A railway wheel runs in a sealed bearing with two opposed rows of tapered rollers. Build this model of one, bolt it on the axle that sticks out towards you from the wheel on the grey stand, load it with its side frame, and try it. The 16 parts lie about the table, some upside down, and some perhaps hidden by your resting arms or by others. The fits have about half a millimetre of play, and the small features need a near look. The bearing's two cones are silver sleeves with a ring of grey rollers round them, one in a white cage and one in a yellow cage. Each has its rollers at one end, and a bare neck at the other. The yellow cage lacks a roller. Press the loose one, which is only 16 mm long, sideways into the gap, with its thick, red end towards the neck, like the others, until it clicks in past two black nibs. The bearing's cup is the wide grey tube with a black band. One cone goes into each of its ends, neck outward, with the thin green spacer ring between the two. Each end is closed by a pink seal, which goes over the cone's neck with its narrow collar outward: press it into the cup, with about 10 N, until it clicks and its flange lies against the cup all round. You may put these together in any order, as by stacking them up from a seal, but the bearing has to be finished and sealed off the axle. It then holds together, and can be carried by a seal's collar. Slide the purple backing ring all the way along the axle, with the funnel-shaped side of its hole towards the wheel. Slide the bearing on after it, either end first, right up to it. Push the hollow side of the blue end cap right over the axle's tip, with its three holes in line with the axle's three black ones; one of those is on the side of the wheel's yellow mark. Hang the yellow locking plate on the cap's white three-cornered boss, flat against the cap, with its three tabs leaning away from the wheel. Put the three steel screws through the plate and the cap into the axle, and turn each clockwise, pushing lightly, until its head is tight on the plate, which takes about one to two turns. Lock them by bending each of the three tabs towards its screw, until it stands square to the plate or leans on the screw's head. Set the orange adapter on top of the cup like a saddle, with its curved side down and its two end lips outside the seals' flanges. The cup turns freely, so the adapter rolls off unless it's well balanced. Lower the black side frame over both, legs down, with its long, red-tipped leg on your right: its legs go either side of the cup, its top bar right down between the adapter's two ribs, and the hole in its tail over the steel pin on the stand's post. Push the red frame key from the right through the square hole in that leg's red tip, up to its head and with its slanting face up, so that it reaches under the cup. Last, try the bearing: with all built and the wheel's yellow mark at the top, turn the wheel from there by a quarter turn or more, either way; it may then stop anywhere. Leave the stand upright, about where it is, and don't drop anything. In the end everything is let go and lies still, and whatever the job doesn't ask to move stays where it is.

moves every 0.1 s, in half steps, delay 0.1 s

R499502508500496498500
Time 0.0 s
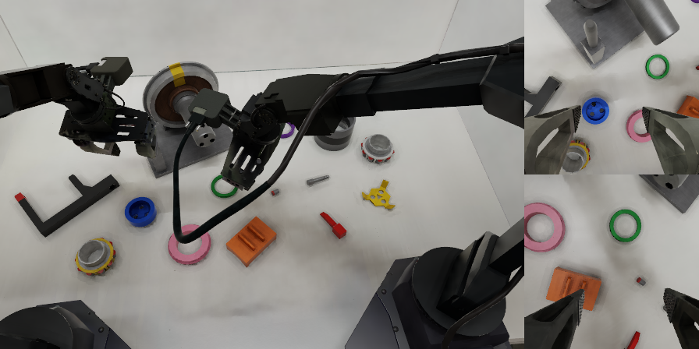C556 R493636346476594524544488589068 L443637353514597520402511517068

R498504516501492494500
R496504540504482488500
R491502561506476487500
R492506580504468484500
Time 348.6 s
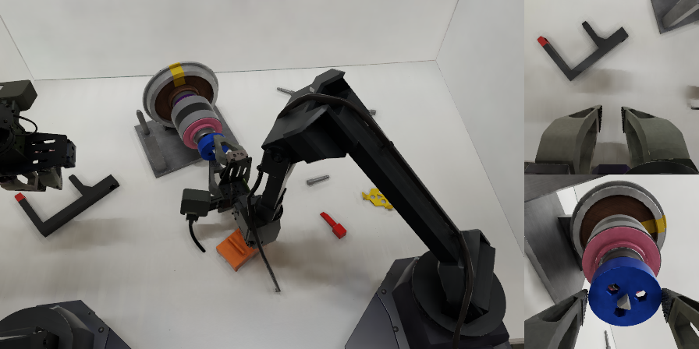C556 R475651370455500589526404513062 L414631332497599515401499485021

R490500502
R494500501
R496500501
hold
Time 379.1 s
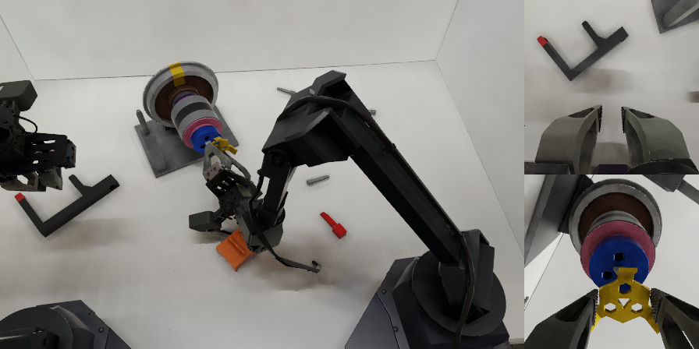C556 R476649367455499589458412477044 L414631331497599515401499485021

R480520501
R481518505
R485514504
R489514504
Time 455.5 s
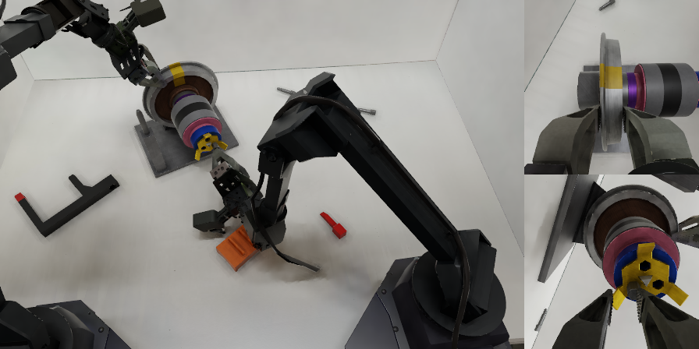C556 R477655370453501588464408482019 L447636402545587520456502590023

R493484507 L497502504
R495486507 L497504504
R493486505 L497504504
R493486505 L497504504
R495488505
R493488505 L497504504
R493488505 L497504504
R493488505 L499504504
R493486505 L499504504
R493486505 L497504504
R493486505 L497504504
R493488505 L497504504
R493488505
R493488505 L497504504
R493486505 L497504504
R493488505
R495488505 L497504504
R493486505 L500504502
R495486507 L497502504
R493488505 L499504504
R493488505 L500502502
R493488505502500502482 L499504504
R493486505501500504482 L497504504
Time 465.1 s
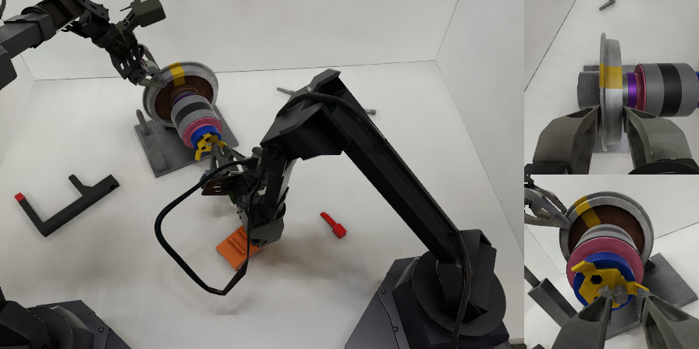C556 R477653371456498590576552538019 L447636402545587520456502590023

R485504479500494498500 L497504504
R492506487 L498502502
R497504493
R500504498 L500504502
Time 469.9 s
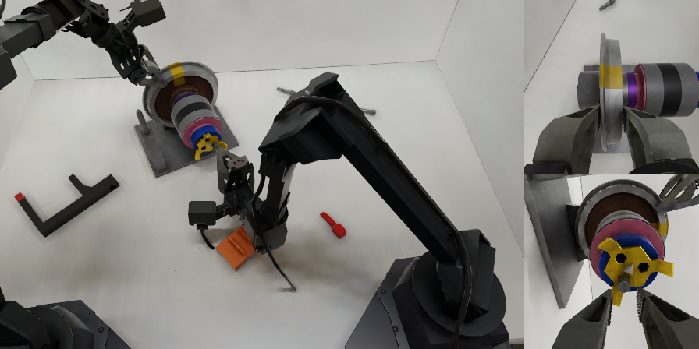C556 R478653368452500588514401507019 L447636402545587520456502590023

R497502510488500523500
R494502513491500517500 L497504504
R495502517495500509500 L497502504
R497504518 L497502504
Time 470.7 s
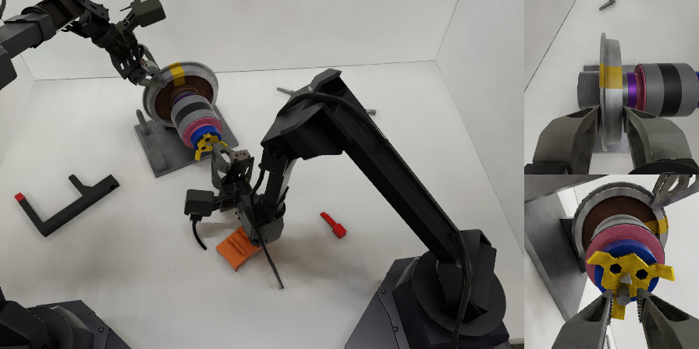C556 R475653370452499588526404513019 L447636402545587520456502590023

R503506507 L498502502
R503506505 L497502504
R501504504
R504506503 L497502504
R504504503 L499502504
R502504500 L498504502
R504506501 L497502504
R502504500 L499502504
L498504502
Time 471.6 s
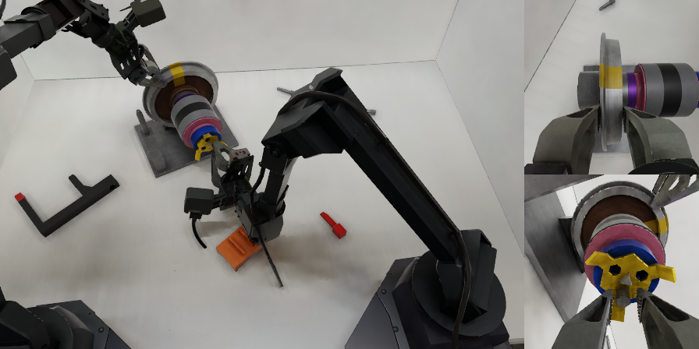C556 R475653371452499588526404513019 L447636402545587520456502590023

R502506498 L498502502
L498502502
R502504498 L498502502
R502504498500500500481 L497502504
R500502498500500500481 L499504504
R500500500500500500489 L497502504
R500500500500500500489 L498504502
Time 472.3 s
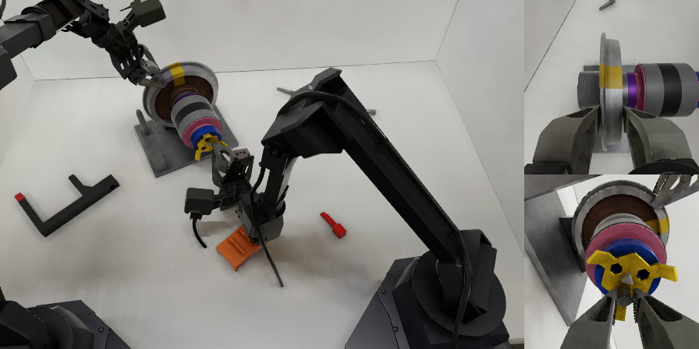C556 R475653371452499588526404513012 L447636402545587520456502590023

R500500500500500500489 L500504502
L498502502
R500502502 L497502504
R498500502480498539490 L497502504
R500500502458498579490 L497502504
R500502502446498599490 L497502504
R498500502446496603490
R500502500464498563490 L497502504
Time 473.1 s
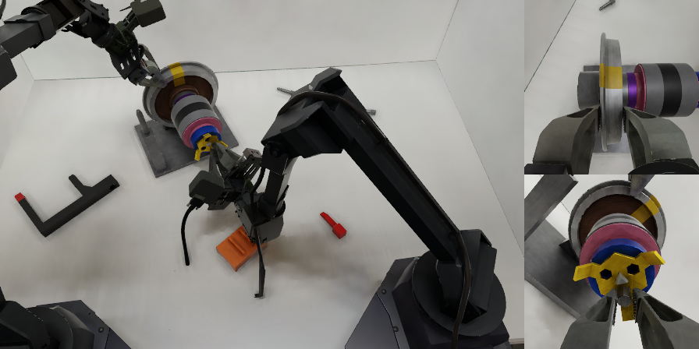C556 R475653371452498588566434535012 L447636402545587520456502590023

R500500502486498524490 L498504502
R500502500495500505490 L497502504
L498504502
L497504504
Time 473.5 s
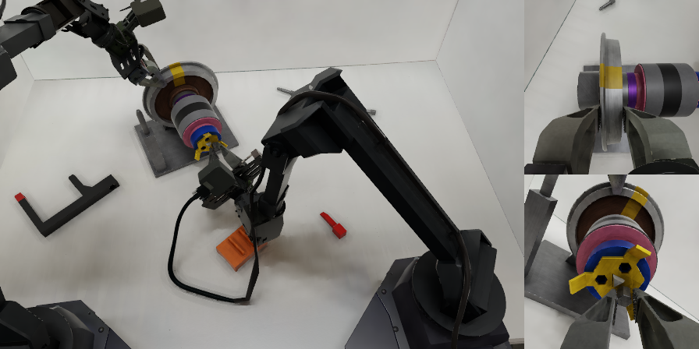C556 R475653371453498588577451541012 L447636402545587520456502590023

L498504502
L498502502
hold
L497504504
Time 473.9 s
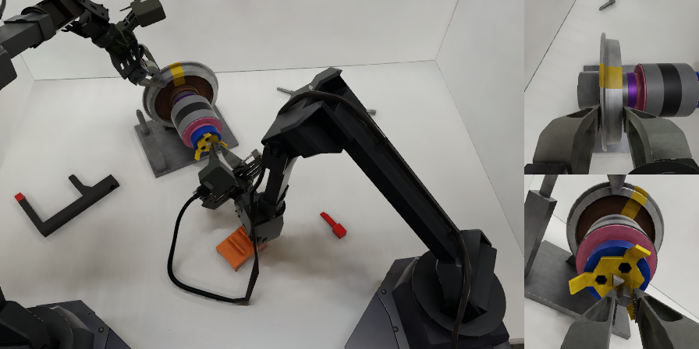C556 R475653371453498588578452541012 L447636402545587520456502590023

hold
L497502504
L497504504
hold
L498504502
hold
L498504502
L497502504
L497504504
hold
L498502502
L497504504
L497502504
L497502504
L500504502
hold
R500500498 L498502502
R500500500500500500514 L499504504
R500502498498500498508 L498502502
R500500498500500500505 L497502504
L497504504
R500494500 L497504504
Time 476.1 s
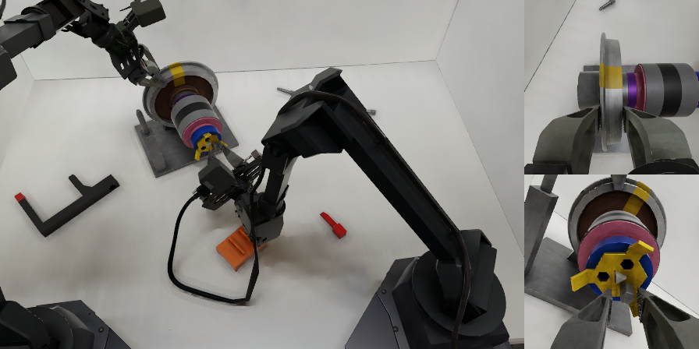C556 R476654371453500588577452541020 L447636402545587520456502590023

R502496500 L498504502
L497504504
R503500494 L497502504
R506500489 L499502504
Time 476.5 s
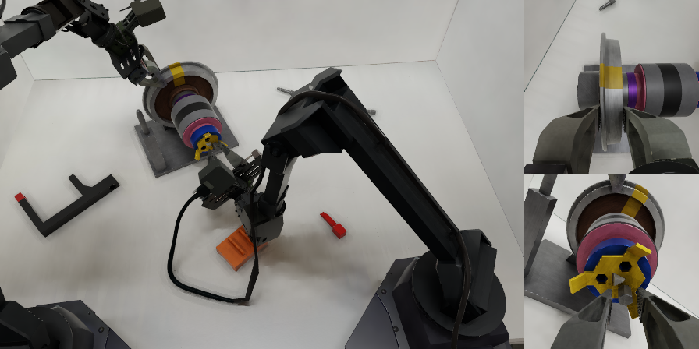C556 R476653372453499588578452541020 L447636402545587520456502590023

R506500487
R505502483
R505502481 L498502502
R503500482 L497502504
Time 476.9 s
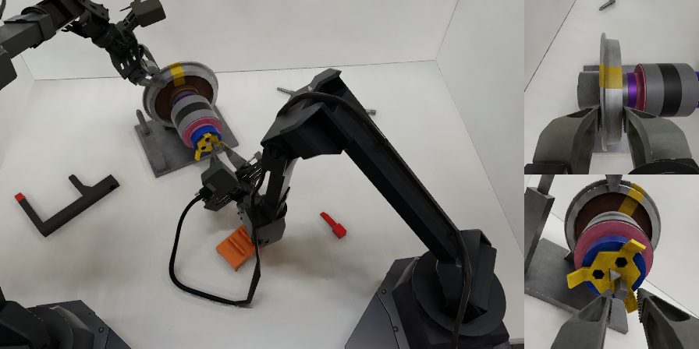C556 R477653370454498589578452540020 L447636402545587520456502590023

R500500488 L497502504
R499500494 L498504502
R499500496 L497502504
R499498496 L497502504
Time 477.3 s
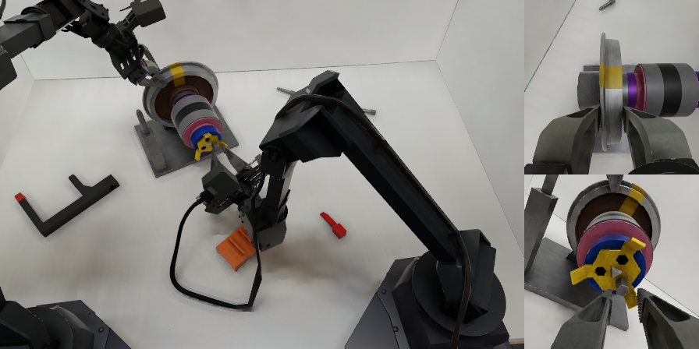C556 R478653369453499588578452540020 L447636402545587520456502590023

R499500496 L498504502
R497498495
R498496498 L499502504
hold
L499502504
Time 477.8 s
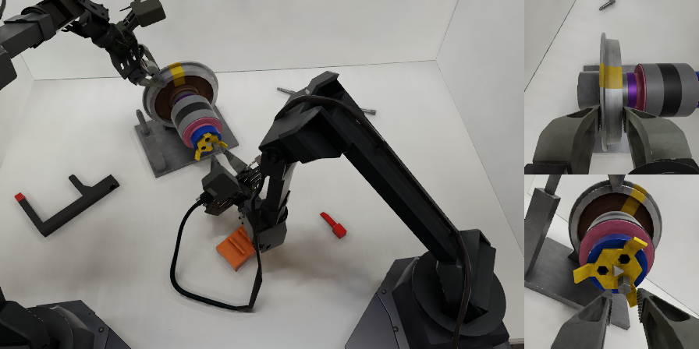C556 R477653368453499588578452541020 L447636402545587520456502590023

L498504502
L498504502
L497504504
L499504504
L497502504
L497502504
R505490495498498502511 L497502504
R510480487498496502511 L497504504
R527456472497492506506 L497504504
R541438460495490509500 L500504502
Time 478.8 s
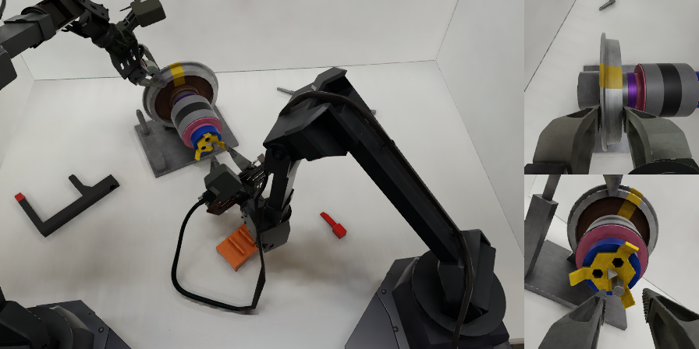C556 R480650366451499587578454543030 L447636402545587520456502590023

R538434463492486515500
R529442470489482519500 L497502504
R503462494487478522500 L497502504
R485480516482476524500
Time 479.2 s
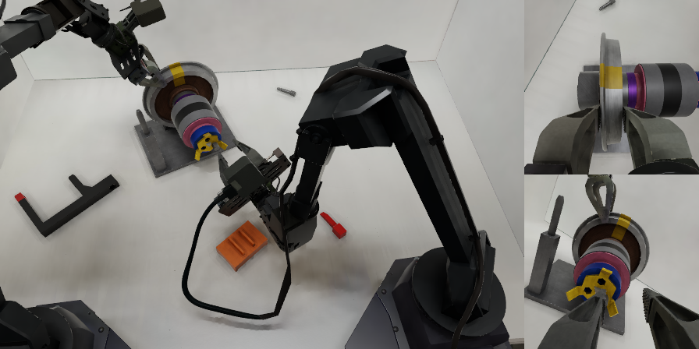C556 R483639360443498582577465552030 L447636402545587520456502590023

R471490534483474522500 L498504502
R461492543483470522500 L497504504
R458490550483468522500 L497502504
R462488553483466522500 L498502502
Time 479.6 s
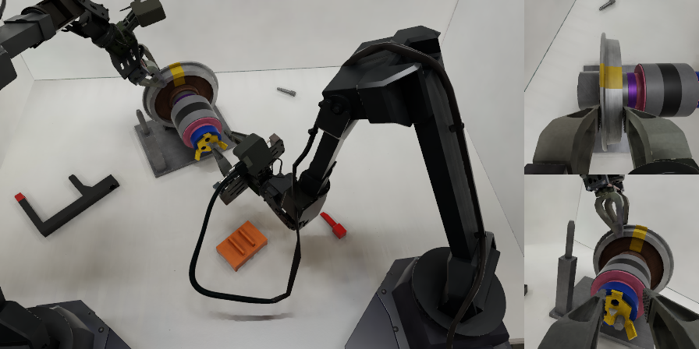C556 R477637365429498570570486570030 L447636402545587520456502590023

R469484558483464516500 L499502504
R479484561486462512500
R500488569487462504500 L498502502
R516494569486460498500 L498502502
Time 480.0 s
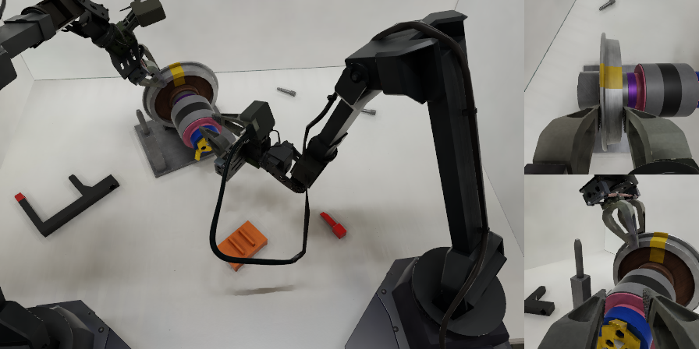C556 R473635373416498555555501584030 L447636402545587520456502590023

R531506574489464490500
R543514575492470485500 L497504504
R537520560494478483500 L497504504
R537532560495484481500 L498504502
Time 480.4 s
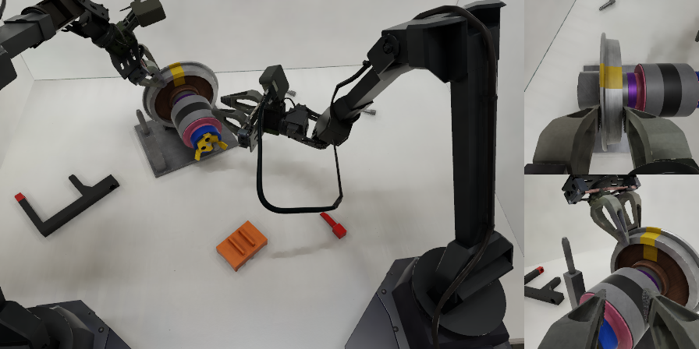C556 R478635384407505537537509593030 L447636402545587520456502590023

R537544560495486479500 L498502502
R542552569493490477500
R536542556494496483500 L498502502
R536540556496498483500 L499502504
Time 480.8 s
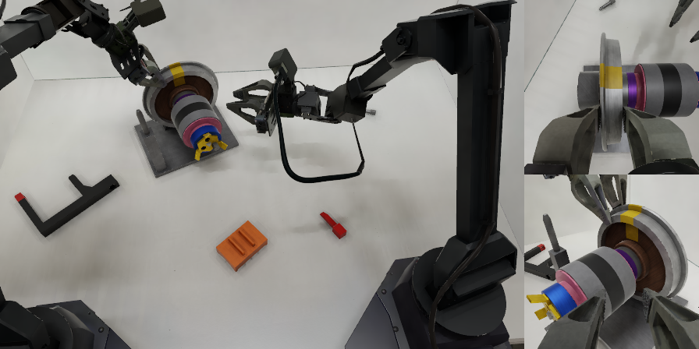C556 R484640392405517527529510595030 L447636402545587520456502590023

R538546556497498481500
R546550570497498479500 L498504502
R542542559496502483500 L498502502
R546538558498504484500 L497502504
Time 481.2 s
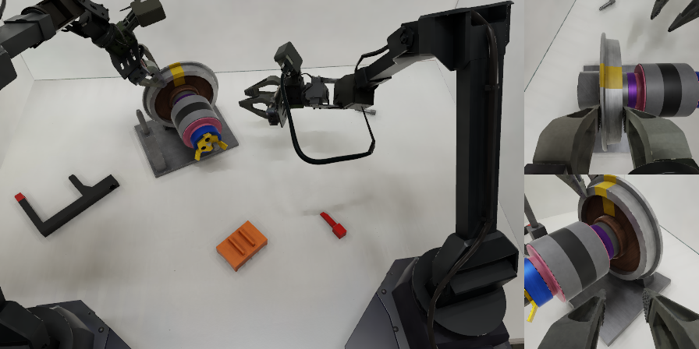C556 R490647400407528524528510595030 L447636402545587520456502590023

R550542558499504482500 L499502504
R557546565497504479500 L498502502
R548536556498504484500 L500504502
R552532556500506484500 L497504504
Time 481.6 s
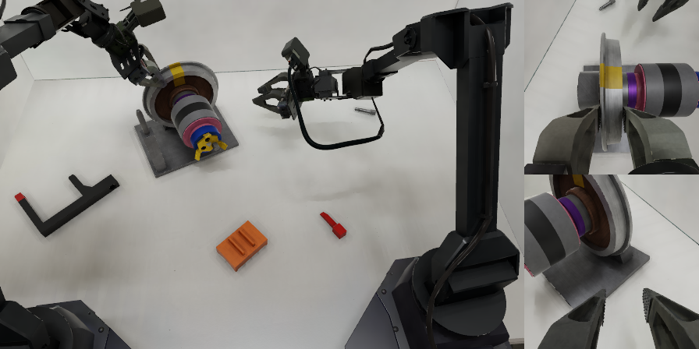C556 R498653409411539524530510595030 L447636402545587520456502590023

R556536557501506482500 L497504504
R563538562501508480500 L497502504
R555530553502508486500
R557530553502508486500 L497502504
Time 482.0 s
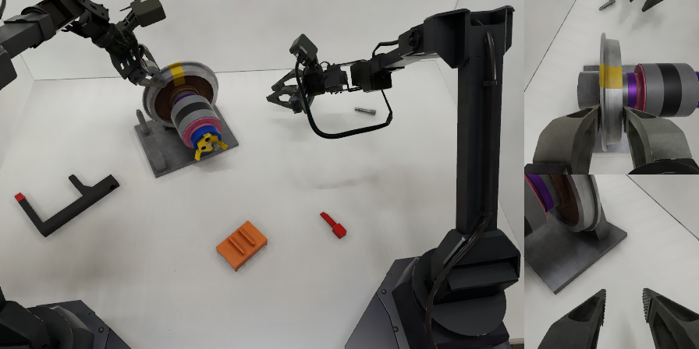C556 R506658416416548526533508594030 L447636402545587520456502590023

R562530556500510484500 L497502504
R568532559501510482500 L497502504
R559526549502510486500
R554522545504508486500 L497504504
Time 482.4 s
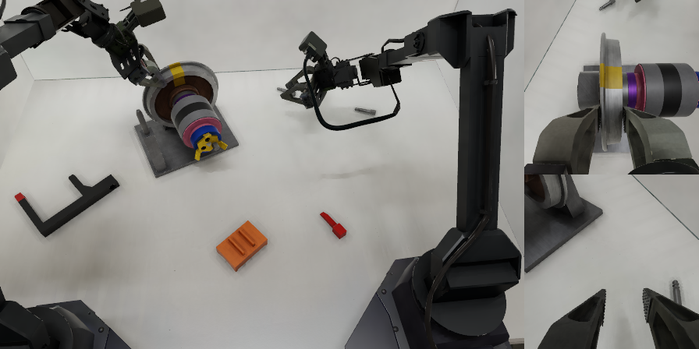C556 R514662422421555527536506593030 L447636402545587520456502590023

R547520539504508488500 L497504504
R543516539503508490500 L497502504
R539514536503508492500 L500504502
R538512532503508492500 L498504502
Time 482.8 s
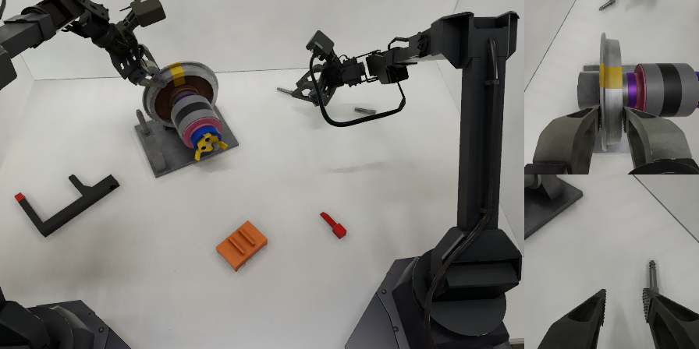C556 R521665427426560530540503592030 L447636402545587520456502590023

R530510529503506494500 L499502504
R525510524503504494500 L497502504
R523506524503504496500 L497504504
R525506524503506496500 L497502504
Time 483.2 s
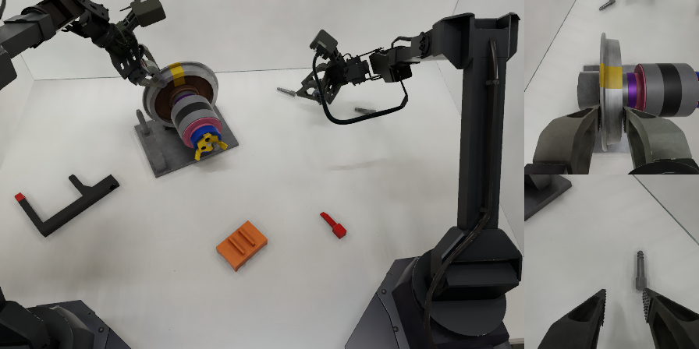C556 R523666428428562531541502591030 L447636402545587520456502590023

R527506524505506497500 L498504502
R527506524505506497500
R523506522505504497500 L497502504
R517504519
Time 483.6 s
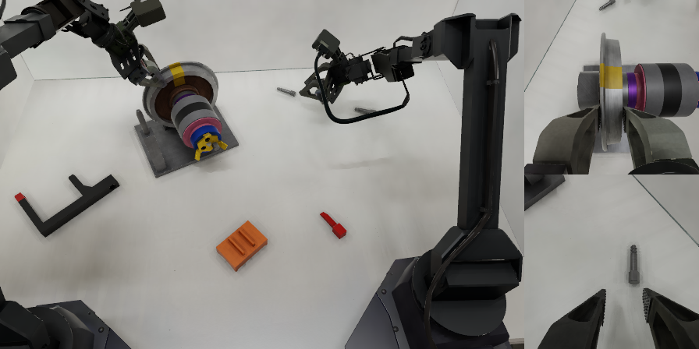C556 R526667430429563532542501591030 L447636402545587520456502590023

R513502518
R512502516 L497502504
R511500518
R513500518 L499502504
R508502513
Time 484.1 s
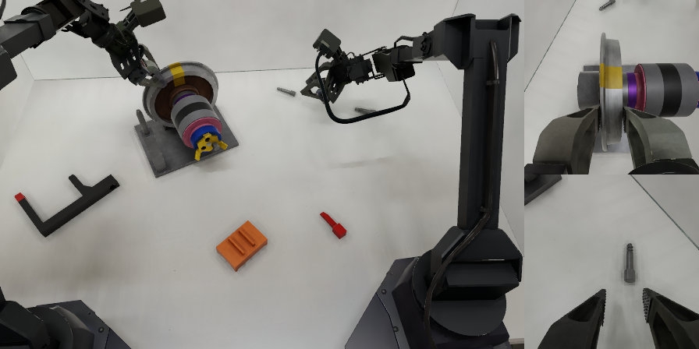C556 R526667431429563533542500591030 L447636402545587520456502590023

R505502507
R503500505 L498502502
L497504504
L498504502
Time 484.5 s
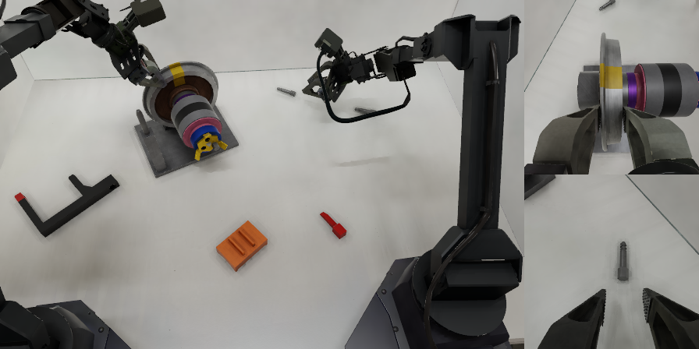C556 R527667432430563534543500590030 L447636402545587520456502590023

hold
L497502504
R498506502 L497502504
R493510503500502502500 L497502504
R483520507500504502500
R476530511500506502500 L497502504
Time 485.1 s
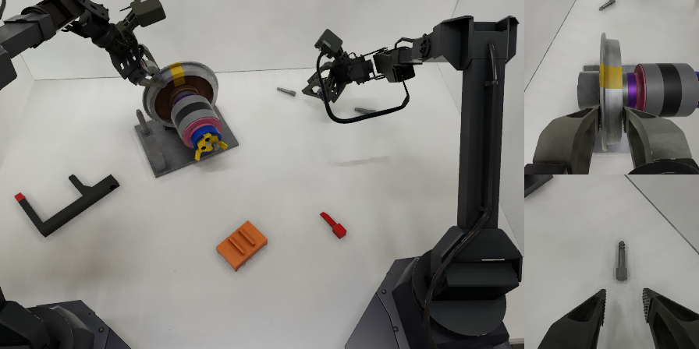C556 R527669433430562535545500589030 L447636402545587520456502590023

R477522507 L497504504
R471520504 L498504502
R471514508 L497502504
R472516508 L498502502
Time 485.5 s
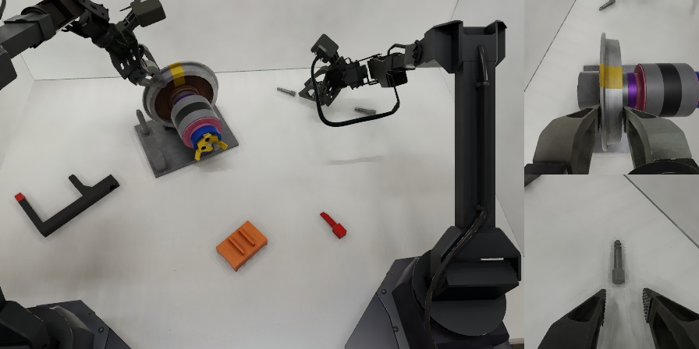C556 R525673434431562537547501588030 L447636402545587520456502590023

R475510504 L499504504
R477508503 L497504504
R478510501 L498502502
R477508503 L497502504
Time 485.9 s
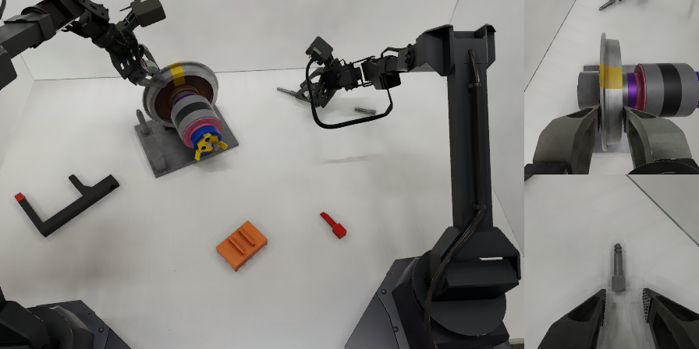C556 R523676436431562537547500588030 L447636402545587520456502590023

R475510502 L497502504
R477506503 L500504502
R478506501 L498504502
R484504500 L497502504
